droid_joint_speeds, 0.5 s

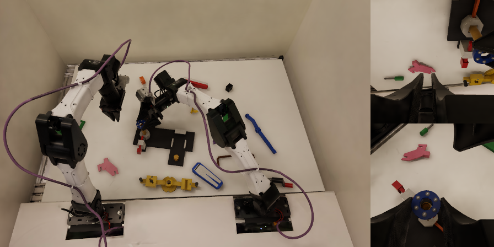R joints 38 143 123 -44 -75 -64, 323 143 118, -51 83 -23, 85 52 0, 39. L joints -12 109 101 -78 1 -2, 333 235 156, 6 -2 -100, -18 -98 1, 12. Camera -169 -24 945, 51 -1 -86, -4 -100 -1

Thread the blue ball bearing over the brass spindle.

[0.00, 0.00, -0.05, 0.06, 0.00, 0.01, 0.69, 0.00, 0.00, 0.00, 0.00, 0.00, 0.00, 0.85]
